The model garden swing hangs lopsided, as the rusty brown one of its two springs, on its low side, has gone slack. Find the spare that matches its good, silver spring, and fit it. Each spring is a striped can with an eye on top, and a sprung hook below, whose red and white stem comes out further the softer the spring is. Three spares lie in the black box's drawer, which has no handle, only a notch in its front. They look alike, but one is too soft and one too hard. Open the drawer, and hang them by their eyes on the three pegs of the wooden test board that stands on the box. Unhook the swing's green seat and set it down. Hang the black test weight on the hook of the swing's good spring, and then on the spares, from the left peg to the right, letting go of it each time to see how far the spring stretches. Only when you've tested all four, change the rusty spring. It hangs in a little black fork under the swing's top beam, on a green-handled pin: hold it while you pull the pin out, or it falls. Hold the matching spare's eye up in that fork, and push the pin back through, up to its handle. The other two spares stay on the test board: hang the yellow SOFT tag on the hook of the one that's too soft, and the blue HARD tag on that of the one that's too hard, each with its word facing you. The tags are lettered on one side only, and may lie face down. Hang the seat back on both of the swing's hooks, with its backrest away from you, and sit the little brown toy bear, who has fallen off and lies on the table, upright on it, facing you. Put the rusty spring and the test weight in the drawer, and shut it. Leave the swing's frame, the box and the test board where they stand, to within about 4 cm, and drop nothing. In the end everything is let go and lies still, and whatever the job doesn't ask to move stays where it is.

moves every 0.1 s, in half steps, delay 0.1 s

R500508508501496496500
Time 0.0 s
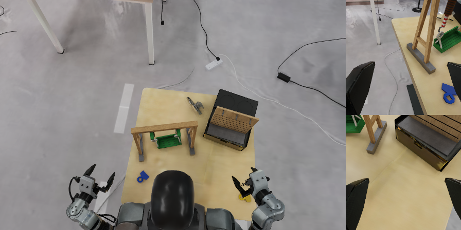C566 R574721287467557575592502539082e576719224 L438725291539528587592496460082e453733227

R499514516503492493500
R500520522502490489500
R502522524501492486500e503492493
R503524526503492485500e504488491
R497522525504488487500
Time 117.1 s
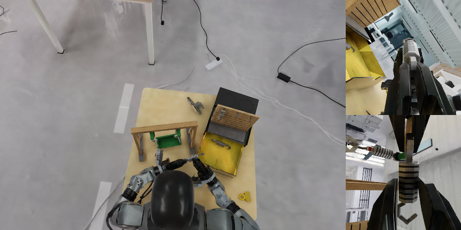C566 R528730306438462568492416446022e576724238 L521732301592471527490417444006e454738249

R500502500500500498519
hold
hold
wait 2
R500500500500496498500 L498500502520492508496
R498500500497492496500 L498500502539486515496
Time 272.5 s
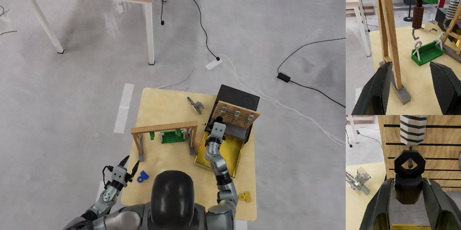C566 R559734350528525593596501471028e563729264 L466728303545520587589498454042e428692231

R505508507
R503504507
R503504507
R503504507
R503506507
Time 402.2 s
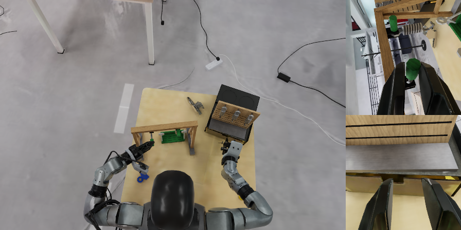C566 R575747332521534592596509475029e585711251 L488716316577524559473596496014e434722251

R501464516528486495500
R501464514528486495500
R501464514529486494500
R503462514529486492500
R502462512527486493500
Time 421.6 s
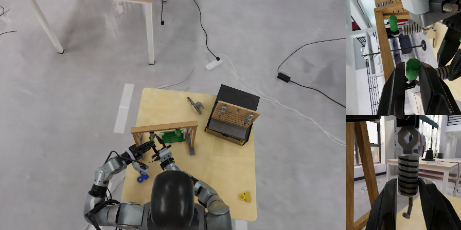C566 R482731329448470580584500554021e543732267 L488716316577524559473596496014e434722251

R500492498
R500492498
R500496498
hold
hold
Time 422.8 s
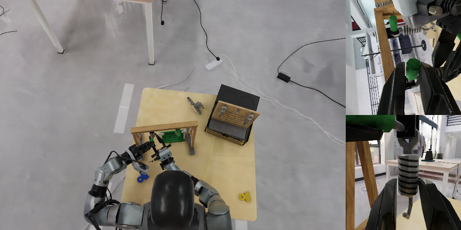C566 R482729329449470580584501554021e544732267 L488716316577524559473596496014e434722251

R498486500
R498488500
R498492500
R500496500
hold
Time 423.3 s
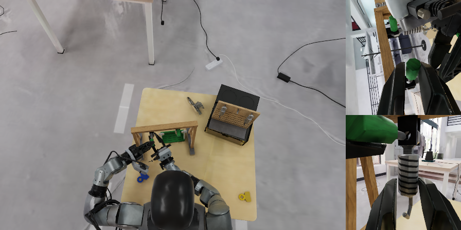C566 R482727329449470580584501554021e544732267 L488716316577524559473596496014e434722251

R500496500
hold
R500496500
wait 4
L500498502
hold
L501498504
L501500504
L501500506
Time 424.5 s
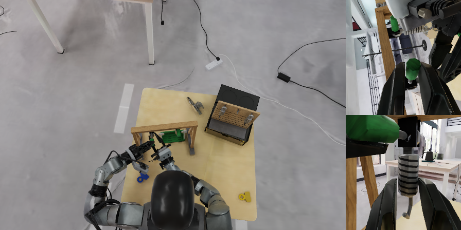C566 R482727329449469580584501554021e545732267 L488715316577524559473596497014e434722251

L500502508
L500502508
L498502509
L498502509
L499502506
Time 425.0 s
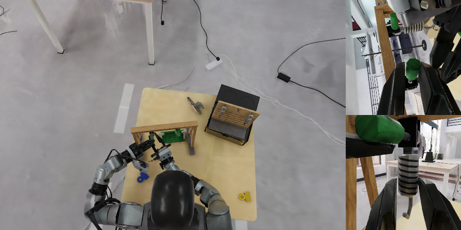C566 R482727329449469580584501554021e545732267 L488715318577524560473596496014e434722253

L499502504
hold
hold
hold
hold
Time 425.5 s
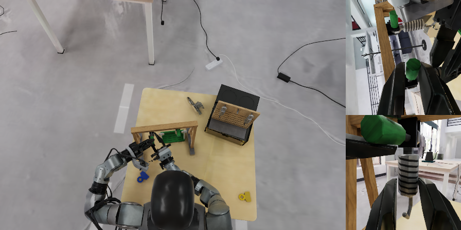C566 R482727329449469580584501554021e545732267 L488715318577524560473596496014e434722253

L500500502
hold
L499500506
L498500509
L498500511
L500502510
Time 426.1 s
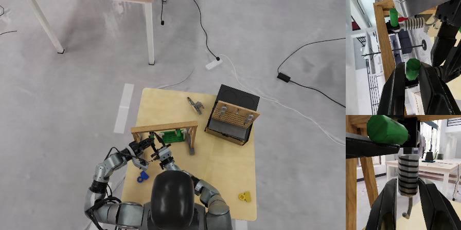C566 R482727329449469580584501554021e545732267 L488715319577524559473596496014e434721255

L499502506
L499502506
L498502509
L500502508
L498502509
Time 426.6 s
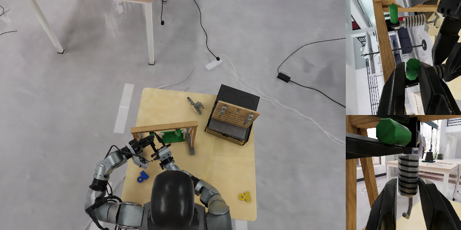C566 R482727329449469580584501554021e545732267 L487715321577524559474596496014e434721256

L498502509
L498502509
L500502508
L500502508
L499502506
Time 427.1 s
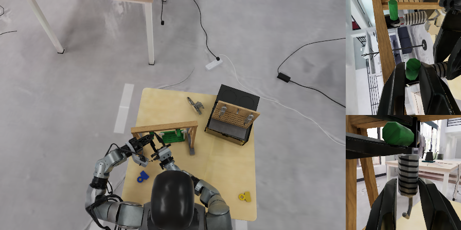C566 R482727329449469580584501554021e545732267 L487715323577524559473596496014e434721258

L497502507
L497502507
L497502507
L497502505
L497502505
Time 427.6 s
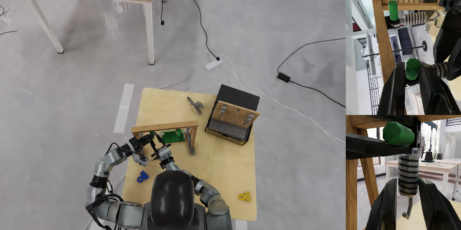C566 R482727329449469580584501554021e545732267 L488715323578524558473596497014e434721258

L497502505
L497502505
L497502505
L497502505
L497500505
L497500505
L497500505
L497500505
L497500505
R498500500500498500514 L499500504500496500514
R500500500500498500512 L499500504500498500513
R502500502500500500509 L498500502500498500510
R507502507 L505498493
R507502507 L503498495
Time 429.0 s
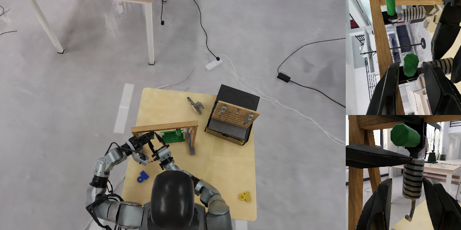C566 R481726328447469579583501556032e545732267 L487716325576524560473596495026e435721258

R507502507 L503496495
R509504502 L500496492
R512506500 L496494489
R513508495 L491492485
R515506493 L493488483
R515506491 L493488485
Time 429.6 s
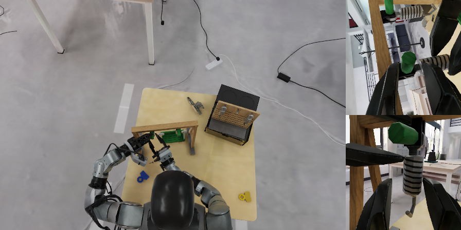C566 R482727327447469579583501556032e546732266 L485716324575525561473596494026e434720257

R513504493 L493488485
R511504494 L495490487
R510504498 L498490488
R510504498 L498490490
R512504498 L498490488
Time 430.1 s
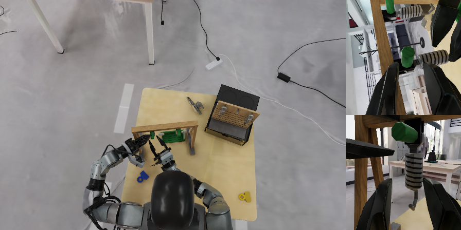C566 R483728324447469579583501556032e547733265 L483715322575525561472596495026e433720255

R512506498 L498490488
R510506498 L496490489
R510506498 L498490488
R512504498 L498492488
R512504498 L496492489
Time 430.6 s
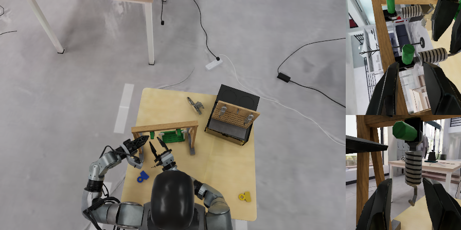C566 R484728323447469579583501556032e548733264 L482715321575525561472596495026e432719254

R512504498 L496492489
R512506498 L496490491
R512506498 L496492491
R510506498 L496492491
R510504498 L496492491
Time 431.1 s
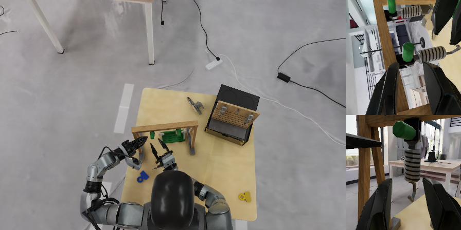C566 R485729321447469579583501556032e550734263 L480714320575525561472596495026e432718253

R508504500 L499492492
R509504502 L499494494
R507504505 L501496494
R507504505498506498500 L501496494
R507504505 L501496496
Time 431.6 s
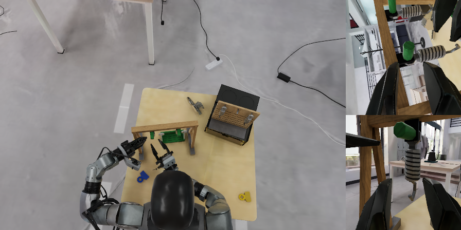C566 R485729321447468578583501556032e550734262 L480714319576525561472596495026e432718252

R507504505 L501494496
R507506505 L503494495
R507506505 L503494495
R507506505 L503494495
R507506505 L503494495
R507506505 L503494495
R507506505 L503494495
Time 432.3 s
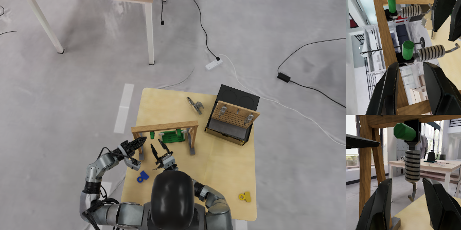C566 R485729321447469579583501556032e550734262 L480714319576525561472596495026e432718252

R507504505 L503496495
R505502503 L502496498
hold
hold
hold
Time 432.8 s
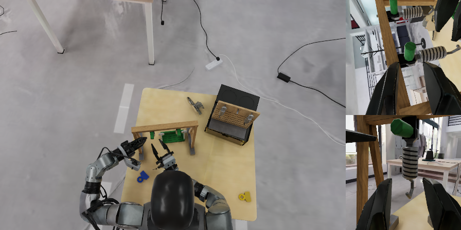C566 R486730321448470580584500555032e550734262 L480714319576524560473596495026e432718252

L500504488501502504500
L498508476500504510500
L498514468501506514500
L498514468501508516500
L498514470501508516500
L496518470499506518500
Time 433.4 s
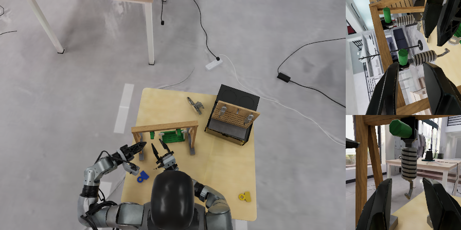C566 R486729321448469580584501554032e550734262 L479716314576530557466594496026e431717249

L498512478501504514500
L496516480499506516500
L496522478500508520500
L495530474499510525500
L496526478498508523500
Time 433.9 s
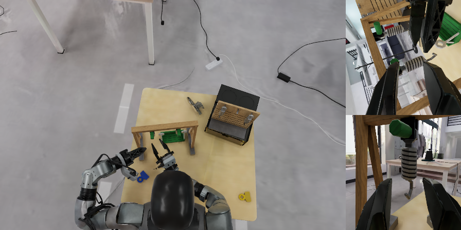C566 R486729321448469580584501554032e550734262 L479719309575539553455589498026e430715247

L497528482499510527534
L495532485497512529534
L495532487497512529520
L495536487497514529500
L493538485497514529500
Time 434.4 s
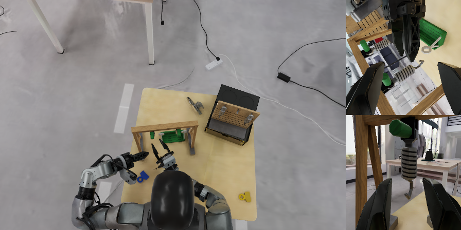C566 R486729321448469580584501554032e550734262 L478724305571553547439579503060e428711247

L493536487497514527500
L492538487497512527500
L491540485498514531500
L492538487497512529500
L493536485497516529500
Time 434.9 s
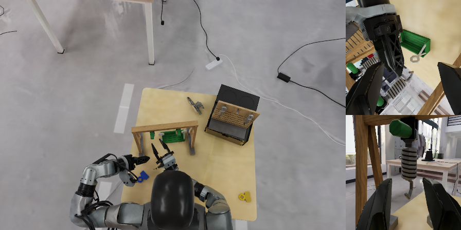C566 R486729321448469580584501554032e550734262 L478730302563567539425565510060e428708250

L493538483497516529500
L493536485497514527500
L493536485497516527500
L493538483497518529500
L491536483497516527500
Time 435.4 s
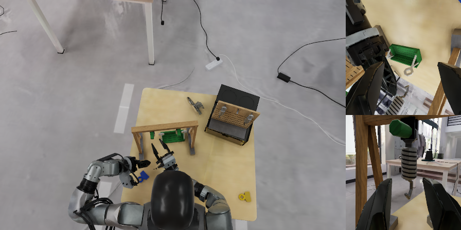C566 R486729321448469580584501554032e550734262 L477736299554578531416550520060e427705253

L491538483497516527500
L491538483499518529500
L491536483499518527500
L491536483499520527500
L491538483499520527500
